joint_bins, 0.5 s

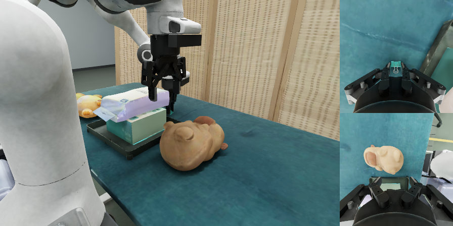R joints -15 -40 25 -167 20 128 34, 305 -215 203, -1 0 -100, -100 -4 1, 85. L joints 16 42 -38 -112 41 141 -23, 561 27 23, 0 0 -100, -94 -35 0, 29. Camera -55 -596 364, 65 66 -38, 71 -70 0

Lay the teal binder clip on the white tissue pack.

128 128 128 128 128 128 128 255 137 115 116 124 118 118 134 0
